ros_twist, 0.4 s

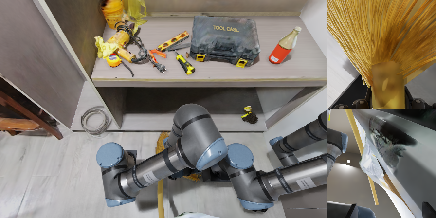R -170 -362 -294, -46 84 29, -87 -35 -34, 88. L 10 57 -583, 3 64 -77, -71 -53 -46, 45. Camera -193 35 622, 50 1 -87, 1 -100 -1

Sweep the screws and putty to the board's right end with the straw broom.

right_twist: {linear: {x: 0.000, y: 0.000, z: 0.000}, angular: {x: 0.00, y: 0.00, z: 0.00}}
right_gripper: {position: 0.088}
left_twist: {linear: {x: 0.007, y: 0.000, z: -0.007}, angular: {x: 0.00, y: 0.00, z: 0.00}}
left_gripper: {position: 0.005}
